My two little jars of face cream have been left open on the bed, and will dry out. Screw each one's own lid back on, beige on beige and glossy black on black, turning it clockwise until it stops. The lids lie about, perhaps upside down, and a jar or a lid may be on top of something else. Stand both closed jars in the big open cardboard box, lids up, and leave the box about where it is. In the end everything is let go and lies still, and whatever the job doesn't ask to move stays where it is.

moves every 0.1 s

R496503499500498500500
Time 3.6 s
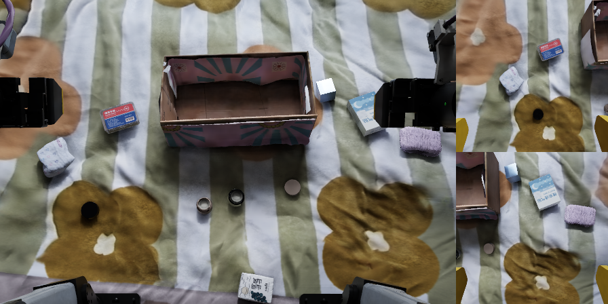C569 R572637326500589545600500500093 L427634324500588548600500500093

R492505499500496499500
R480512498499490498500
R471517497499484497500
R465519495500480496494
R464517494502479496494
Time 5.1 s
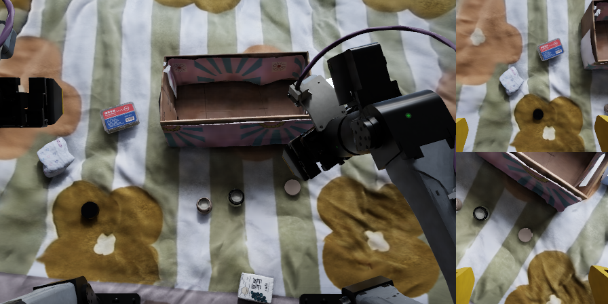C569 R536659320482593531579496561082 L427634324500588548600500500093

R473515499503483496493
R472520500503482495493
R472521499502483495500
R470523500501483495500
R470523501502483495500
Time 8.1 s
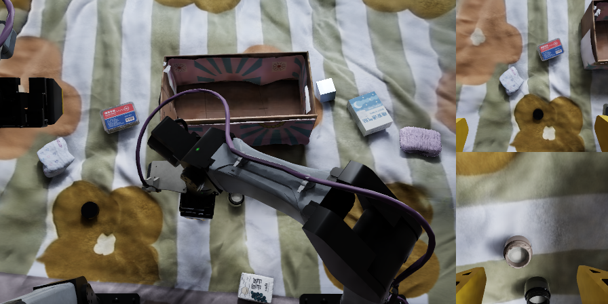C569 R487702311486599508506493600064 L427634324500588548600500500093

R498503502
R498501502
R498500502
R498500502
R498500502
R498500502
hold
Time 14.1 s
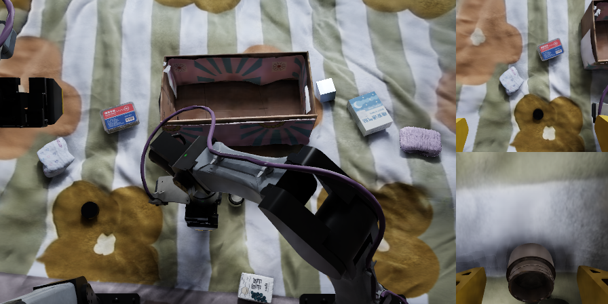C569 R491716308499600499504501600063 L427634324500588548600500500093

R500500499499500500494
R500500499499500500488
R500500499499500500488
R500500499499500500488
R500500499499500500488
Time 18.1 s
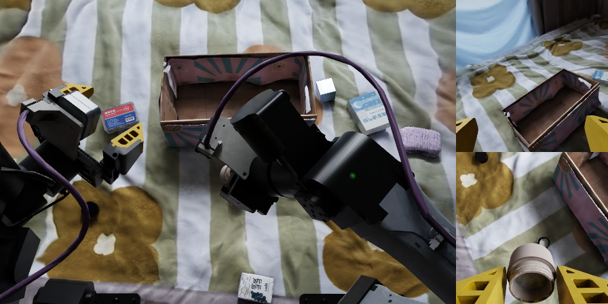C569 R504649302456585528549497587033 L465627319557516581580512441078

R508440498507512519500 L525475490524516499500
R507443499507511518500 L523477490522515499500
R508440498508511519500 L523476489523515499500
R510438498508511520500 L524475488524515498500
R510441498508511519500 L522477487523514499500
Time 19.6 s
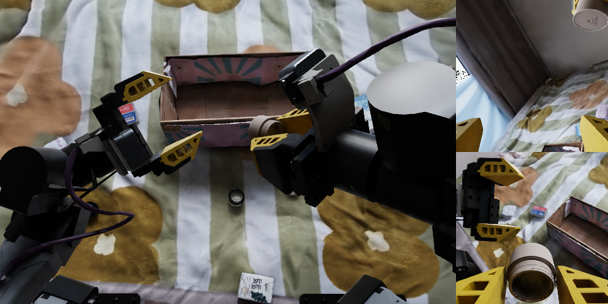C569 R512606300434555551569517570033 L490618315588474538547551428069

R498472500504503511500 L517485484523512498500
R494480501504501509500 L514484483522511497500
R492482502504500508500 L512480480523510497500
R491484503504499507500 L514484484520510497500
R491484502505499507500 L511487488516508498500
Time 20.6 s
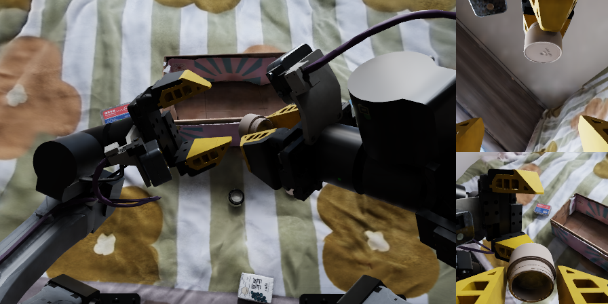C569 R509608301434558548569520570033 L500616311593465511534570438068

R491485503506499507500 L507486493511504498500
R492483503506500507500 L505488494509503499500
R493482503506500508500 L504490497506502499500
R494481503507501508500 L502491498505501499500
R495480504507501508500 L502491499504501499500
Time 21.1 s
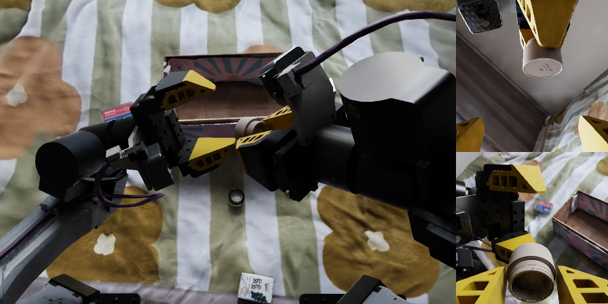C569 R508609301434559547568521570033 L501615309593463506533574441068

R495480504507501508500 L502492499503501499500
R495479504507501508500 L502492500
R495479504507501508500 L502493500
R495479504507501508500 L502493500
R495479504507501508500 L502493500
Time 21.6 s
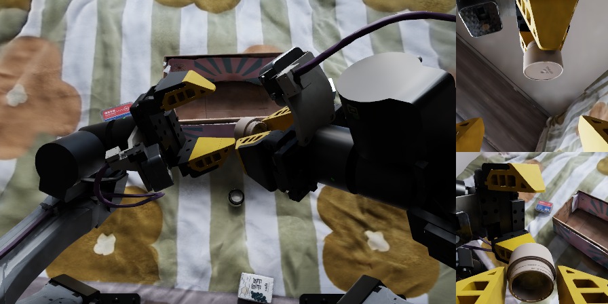C569 R508609301434559547568521570033 L501615309593463505533575442068

R495479504507501508500 L502493501
R496480503507501508500 L502493501
R498482503506501507500 L502493501
R500486502505501505500 L502493501
R501489501504501504500 L502493501
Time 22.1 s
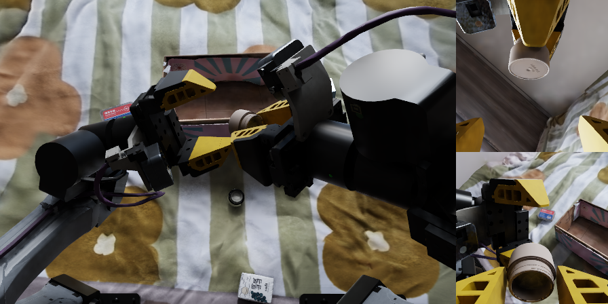C569 R506606302432555548567522571033 L501614309593463505533575443068

R502490500504501503500 L502495500
R502490500504501503500 L502498500
R502491500504501503500
R502491500504501503500
R502491500503501503500
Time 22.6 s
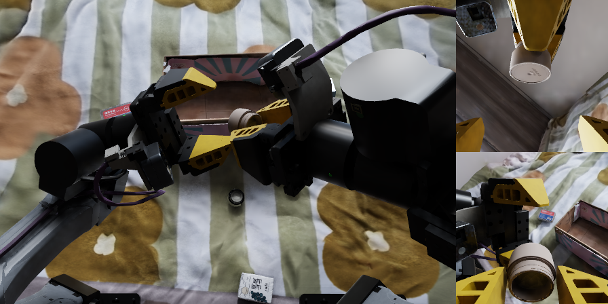C569 R506606302431554549567522571033 L501613309593462504533575443068

R502491499503501503500
R502491499503501503500
R502492499503501503500
R503491499503501503500
R502491499504501502500
R503491499504501502500
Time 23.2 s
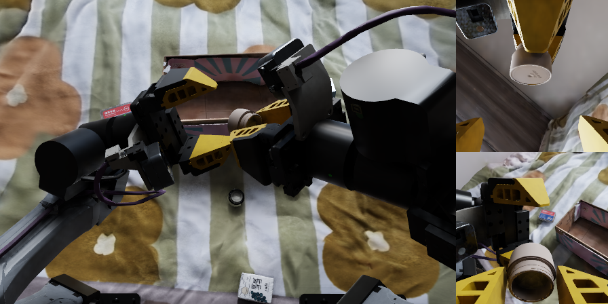C569 R506606302431554548567522571033 L502613309593462504533576443068

R502493501503501502500
R502494503503501502500
R500497507503501501500
R498500510
R495503513502500500500 L500500500
R493506515501500499500
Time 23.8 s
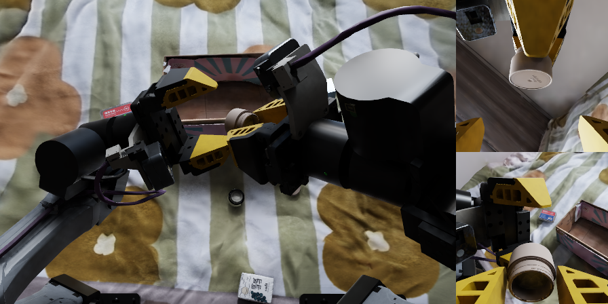C569 R505607302431554548567522571033 L502613309593462504533575443068

R494504513
R494504511502499499500
R495503510502499499500
R496503510
R495504510501500499500
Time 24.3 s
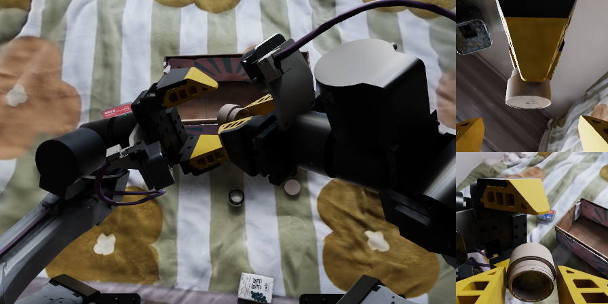C569 R503610305432557547568522570033 L502613309593463504533575443068

R495505510501500498500 L499499499
R496502509
R497500508
R499498506502500500500 L499498499
R500497505 L499498499
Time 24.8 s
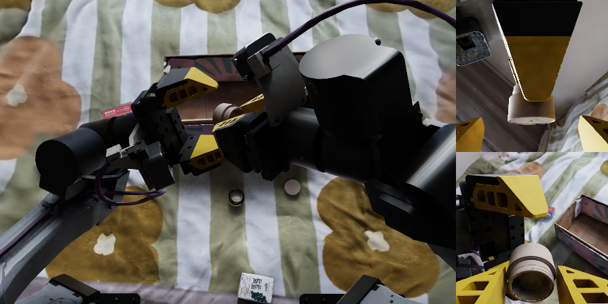C569 R502612307433559546568522570033 L502613309593463504533575443068

R500497505
R500497505 L499498499
R500497505 L499498498
R500497505 L499498498
R499497505 L499498498
R499498503 L499498498
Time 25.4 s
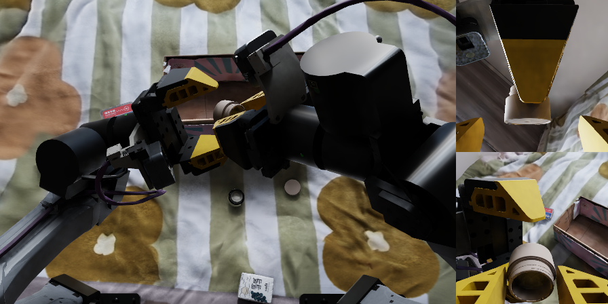C569 R502612308434558547568522570033 L502613309593463504533575443068

R499498502 L499498498
R500498501 L499498498
L499498499
L499498499
hold
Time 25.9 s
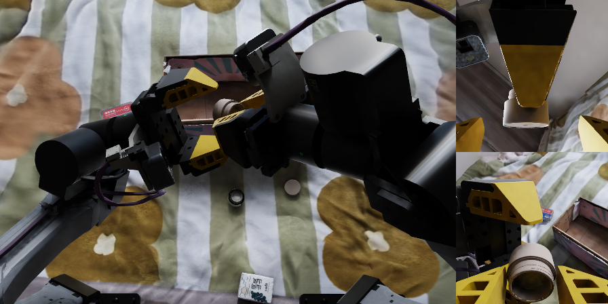C569 R501611308433558547568521570033 L502613309593463504533575443068

hold
R499500500
R499502500 L500500500
R499504500
R499506500
R500505499
R501502498
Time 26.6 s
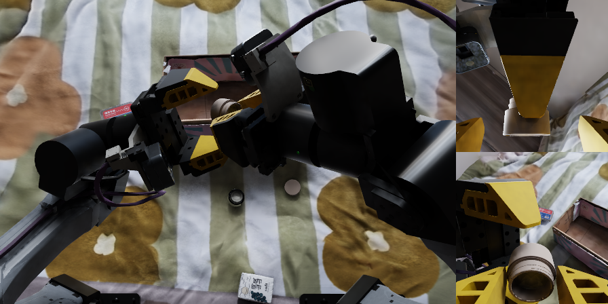C569 R501612309433558547568521570033 L502613308593463504533576443068

R501500498
R501501498
R502501498
R502501498
R502502497
R502502497
R502501497
R502500497
R502500497
R502500497
R502500497
R502500497
R502500497
R502500497
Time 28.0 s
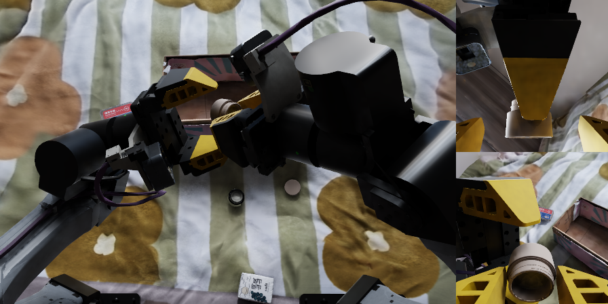C569 R501613309433558547568521570033 L502612309593462504533575443068

R502499498
R501499498
hold
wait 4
L500501500500500500460
L500501500500500500460
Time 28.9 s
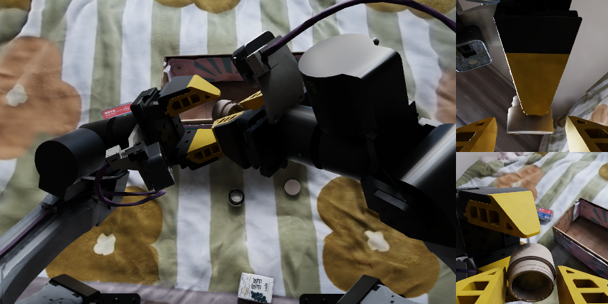C569 R501613308433557547568521570033 L502612309593462504533575443041

L500501500500500500460
L500501500500500501468
L501501500499500501469
L501501500500500501469
L500501500500500500469
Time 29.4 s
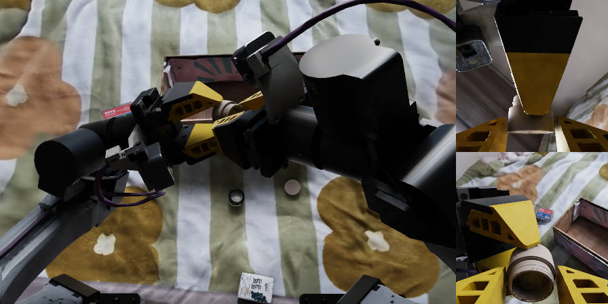C569 R501612308433557547568521570033 L502612308593462504533575443032

hold
hold
L501502501
hold
hold
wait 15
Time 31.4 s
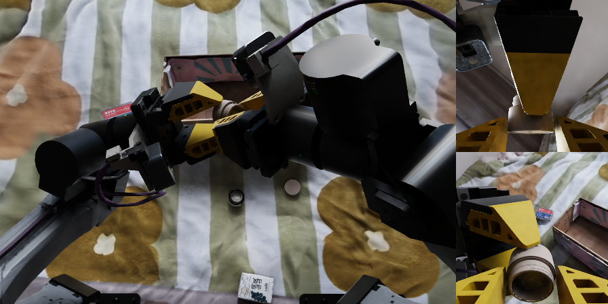C569 R501612308433557547568521570033 L502612309592462504533575443032

R500500501500500500520
R500500501500500500520
R500500500500499500513
L498499500
L498498500
L498498500
L498498500
L498498500
L498499500
hold
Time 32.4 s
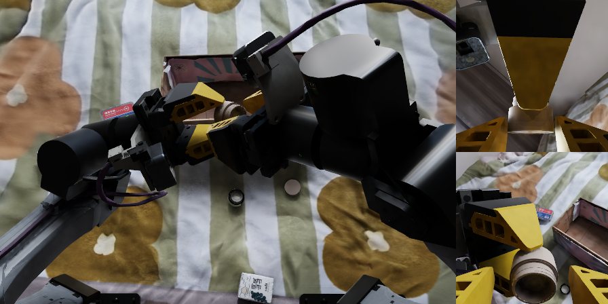C569 R501612308433557547568521570051 L502613309593463504533575443032

hold
R501498498
R502495496501500501500
R507489492503500503500 L500498499
R512482487505500505500
R522479486507500506500
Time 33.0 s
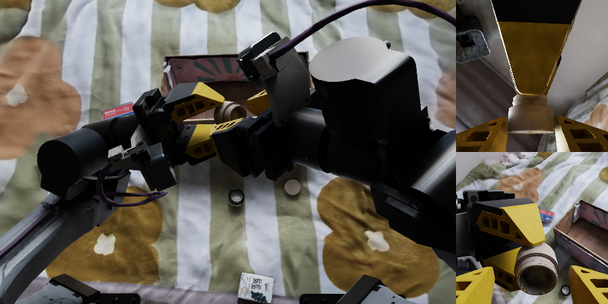C569 R503610307431555548567521571051 L502613309593463504533575443032

R529481488507500506500
R533498497506500502500
R531515504503498497500
R520520505501496495500
R512526505501494492500
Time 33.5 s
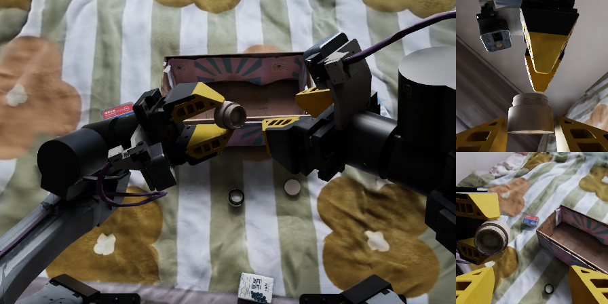C569 R517609309434550556571518568051 L502613309593463504533575443032

R508533503501493489500 L499498499
R510540505501494487500 L499498499
R511541506502494485500 L499498499
R510540506504494485500 L499498499
R509539507505494484500 L500498499
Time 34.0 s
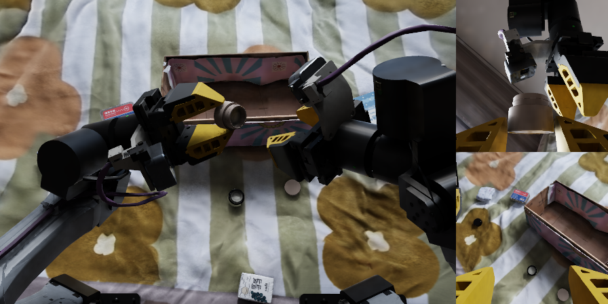C569 R520628311439562549567507574051 L502613309593463504533575443032

R507526506505496488500 L500499499
R509525509505497487505 L499498499
R511529512505497485505 L499498499
R514540513504497482500 L500498499
R515545514503496480500 L500498499
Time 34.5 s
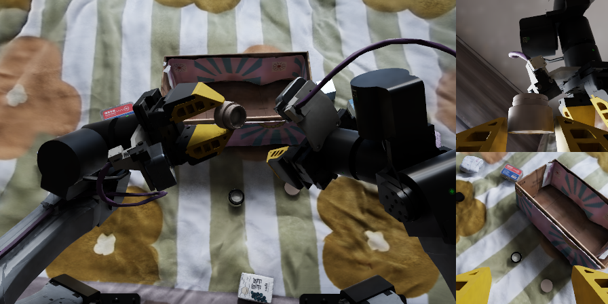C569 R522641313446570547562495579056 L502613309593463504533575443032

R515546515502495479500 L500498499
R514544516502495480500 L499498499
R514545516502495480500 L499498499
R515546515501494480500 L499498499
R514544515501494480500 L499498499
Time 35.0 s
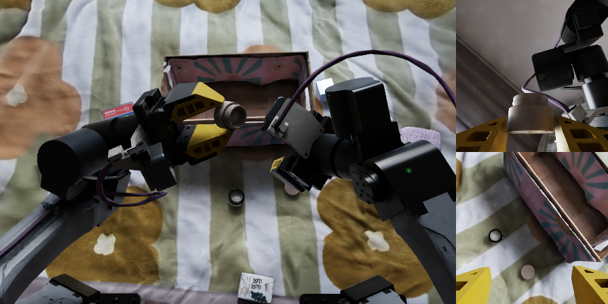C569 R526658317458580543552482584056 L502613309593463504533575443032

R515544515500493480500 L500498499
R515545515500492479500 L500499499
R515543513499492480500
R515544513498492480505 L500498499
R515545512498491480505 L500499499
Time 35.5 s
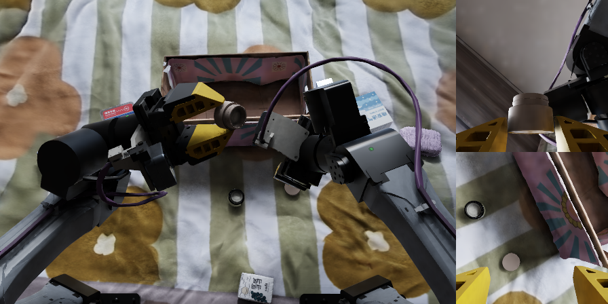C569 R529674322471588537537474589059 L502613309593463504533575443032

R515542511498492482500 L500499499
R515542507496492483500 L499498499
R514539506495493484500 L500498499
R513536504494495486500 L500499499
R512528501495497488500
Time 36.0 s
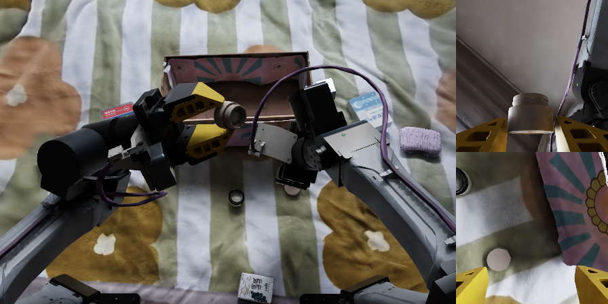C569 R531689325481593531524474594060 L502613309593463504533575443032

R511524498494498490500 L500498499
R510522496494499491500 L500498499
R510523494493500492500 L500499499
R510521493492500492500 L499498499
R510519492493500493500 L500498499
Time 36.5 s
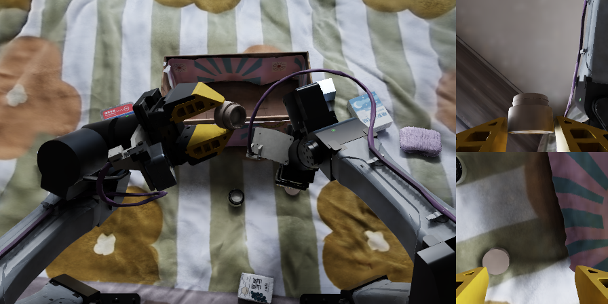C569 R532694326485595527520477595060 L502613309593463504533575443032

R510517492493501493500 L500499499
R510516492493501493500 L500499499
R510517491493501493500 L500498499
R509517491493501493500 L500499499
R509514492494501494500
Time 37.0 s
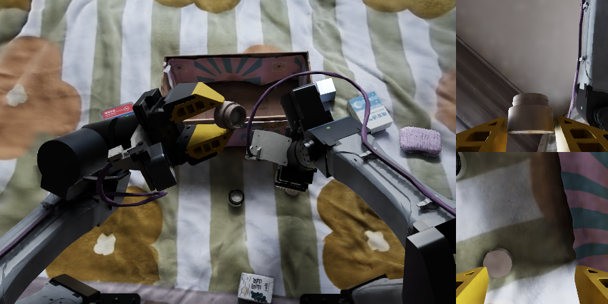C569 R532697326486596524519479596060 L502613309593463504533575443032

R509511492494501494500 L500498499
R509510492495501494500 L500499499
R509509491495501495500 L500498499
R509509491495501495500 L499498499
R509509491495501495500 L500498499
R509509491495501494500 L500498499
R509509491495501494500 L500499499
R509509491495501494500 L499498499
R508509491495501495500 L499498499
R508509491495501495500 L500499499
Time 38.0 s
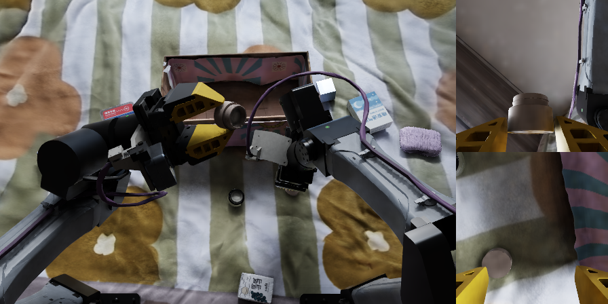C569 R533698326487596523519480596060 L502613309593463504533575443032

R508508491495501495500
R507507491495501495500
R507507491495501496500
R507507491495501496500
R507507491495501496500
R507507491495501496500
R506507491495501496500
R507507491495501496500
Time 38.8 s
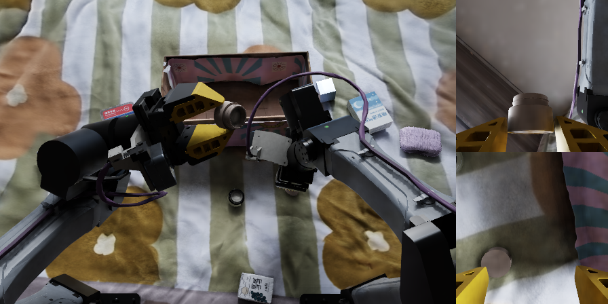C569 R533698326488597523519480596060 L502613309593462504533575443032

R506506491495501496500
R506505491496501497500
R505505491496501497500
R505505491496500497500
R505505492496500497500
R505505492496500497500
R506507490495500495500
R506509489495500494500
R507516485493498489500
R508521482491497485500
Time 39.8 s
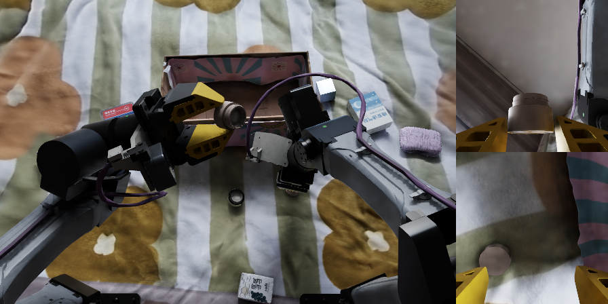C569 R534701326493597521518480596060 L502613308593462504533575443032

R509525478490495482500
R510525478490495482500
R511518481492497485500
R511516482492498488500
R511514483492499490500
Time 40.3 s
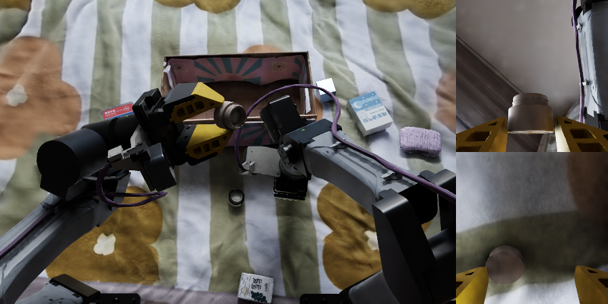C569 R535708323505599516511484598060 L502613308593462504533575443032

R510514482491499490500
R508511483492499492500
R507510484492499493500
R508509484492499493500
R508511483492499493500
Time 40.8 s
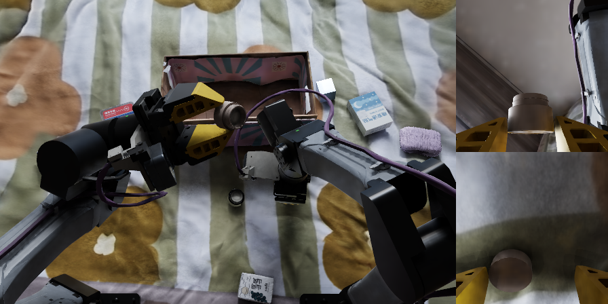C569 R536711321509599512510487599060 L502613308593462504533575443032

R508509484492499493500
R507509484492499494500
R507509484492500494500
R507509484492500494500
R507508484492500494500
R507508484492500494500
R507508484492500494500
R507508484492500494500
R507508484492500494500
R507508484492500494500
R505505487492500494500
R504501491492500494500
R502497494492500494500
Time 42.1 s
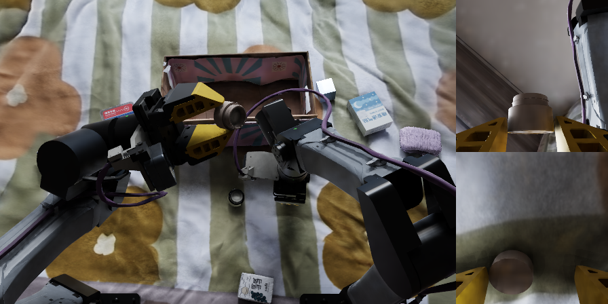C569 R536712321510599510510489599060 L502613308593462504533575443032

R500493497494500494500
R501493494495500495500
R502493490496500496500
R505496485496500496500
R506496482496501496500
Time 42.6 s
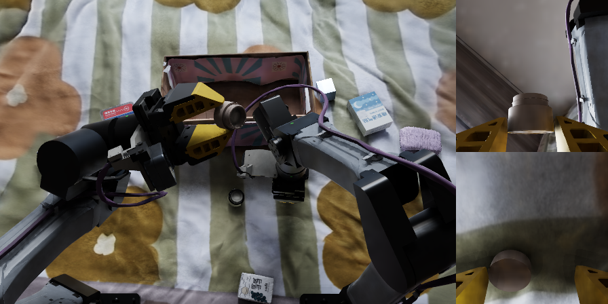C569 R536711321512599508509491599060 L502613308593462504533575443032

R506499483496501496500
R507502484497501496500
R506501487498501497500
R505503489498501497500
R504503494
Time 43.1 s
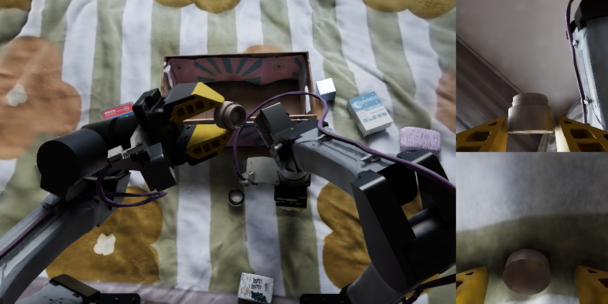C569 R537713318513599504509494599060 L502613308593462504533575443032

R503503496
R503503495
R504502494499501497500
R504501494499501497500
R504501494498501497500
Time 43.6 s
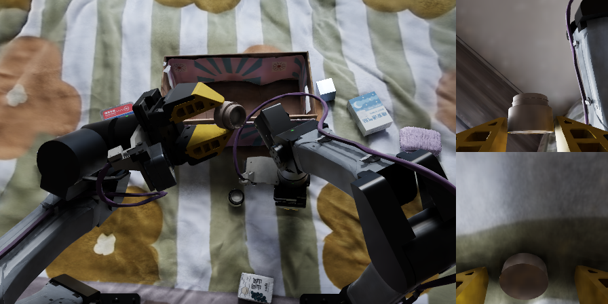C569 R537714319512599506509493599060 L502613308593462504533575443032

R504501493498501497500
R504500493498501497500
R504500493498501497500
R504500493498501497500
R504500493498501497500
R504500493498501497500
R504500493498501497500
R503500494498500497500
R503500494
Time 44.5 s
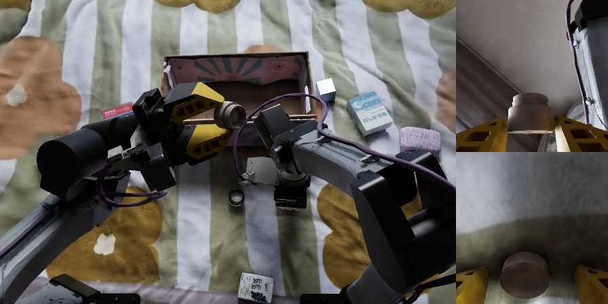C569 R537714318514599506510492599060 L502613308593462504533575443032

R502500495
R502500495
R502500495
R502500495
R502500495
R502500495
R501500496
R501500497
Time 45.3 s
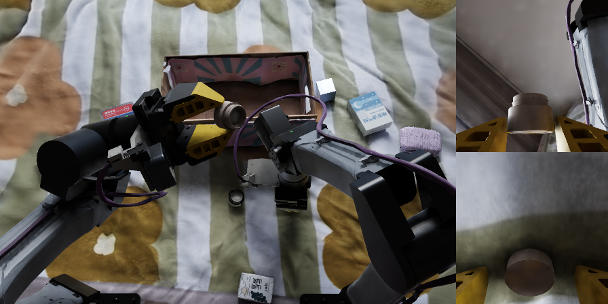C569 R538714317515599505509494599060 L502613308593462504533575443032

hold
hold
hold
R500500500500500500494
R500500500500500500494
R500500500500500500488
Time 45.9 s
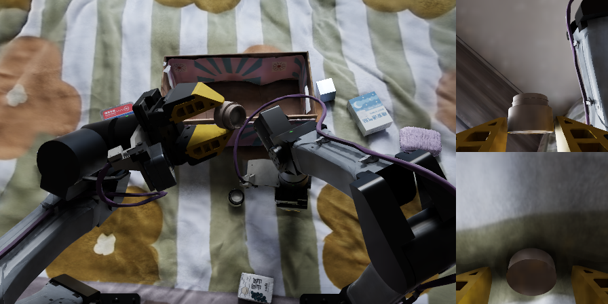C569 R538714317515599505509494599053 L502613308593462504533575443032

R500500500500500500488
R500500500500500500488
R500500500500500500488
R500500500500500500488
R500500500500500500488
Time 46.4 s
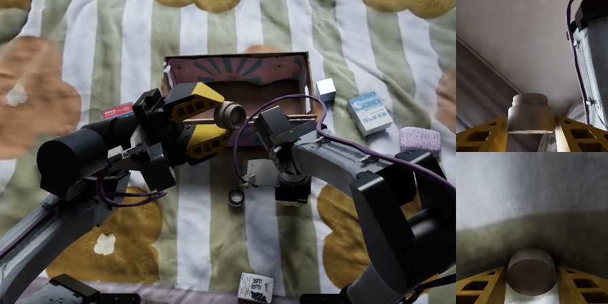C569 R538714317515599505509494599033 L502613308593462504533575443032

R500500500500500500488
R500500500500500500488
R500500500500500500494
R500500500500500500494
R500497500500500500494
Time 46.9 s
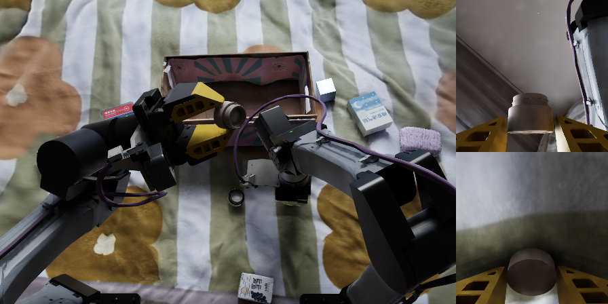C569 R538714317515599505509494599032 L502613308593462504533575443032

R500493500500500500504
R499484500
R499475500
R498459500502498502500
R494445505507496505500
R490435504510492508500
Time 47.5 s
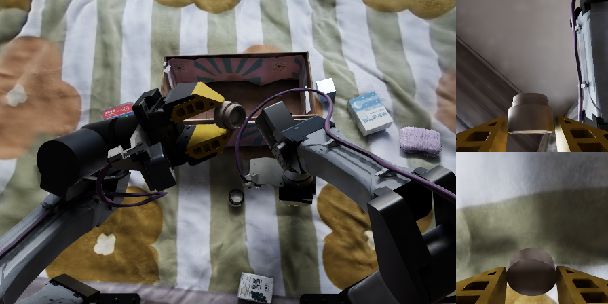C569 R539707315516599503509495599032 L502613308593462504533575443032

R488433499511488510500
R487433494511483511500
R486433491512480512500
R483432490513478513500
R481432490513476514500
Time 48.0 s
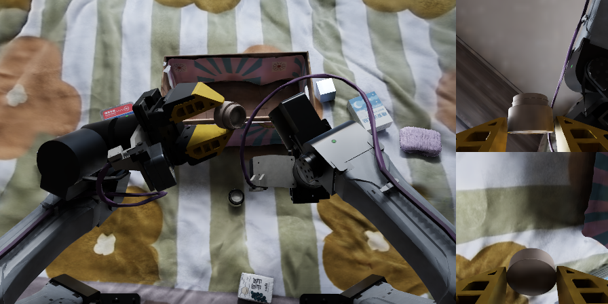C569 R536680312503597523492477597032 L502613308593462504533575443032

R480432490514476514500
R480432490515476514500
R480432489516475513500
R479432489517475513500
R479431489518475513500
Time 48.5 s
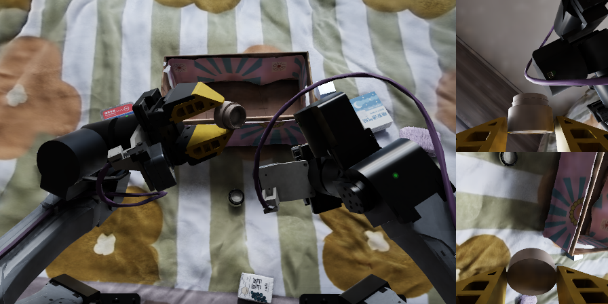C569 R532657308484591538472459587032 L502613308593462504533575443032

R479431489519475512500
R480430489520475512500
R480430489521476512500
R480429488521476511500
R480429487522476511500
